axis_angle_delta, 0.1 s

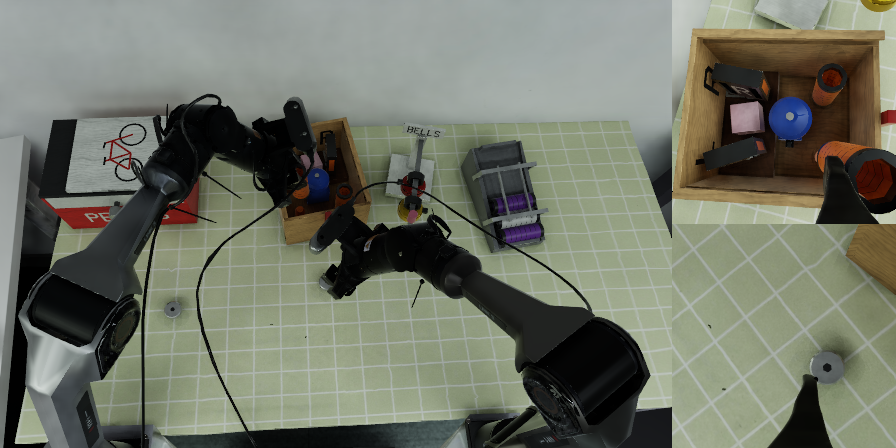R 291 -58 100, 21 40 -89, 79 -61 -8, 57. L 414 10 195, 18 -48 -86, -97 -23 -7, 29. Camera -1 -7 909, 41 -6 -91, -5 -100 4

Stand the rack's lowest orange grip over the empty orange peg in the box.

right position: -0.6 0.2 -1.6; rotation: -0.72 -0.33 0.60 3.4; gripper: 5.6
left position: 0.2 0.0 -2.5; rotation: 0.69 0.71 -0.13 3.7; gripper: 1.9
